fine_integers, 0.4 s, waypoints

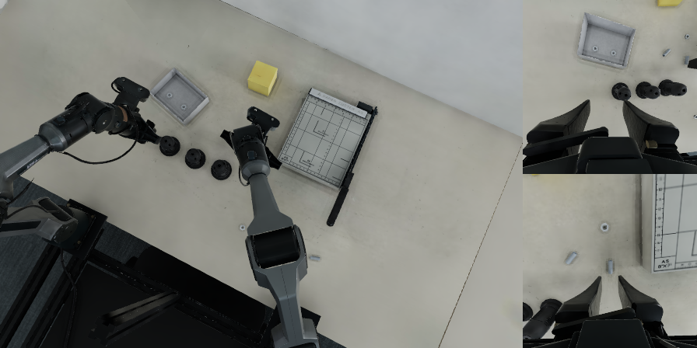R 357 -23 38, 11 1 -99, -9 -100 -2, 25. L 283 240 119, 22 -6 -97, -8 -100 4, 52. Camera 130 -156 1101, 17 8 -98, 43 -90 0
35671,-2313,3815,-31223,1443,-1662,2463,28286,24027,11871,30726,-1183,3475,5207

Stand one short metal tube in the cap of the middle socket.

35641,-2280,1058,-31253,1515,-1528,2374,28302,24018,11866,30732,-1177,3482,5156
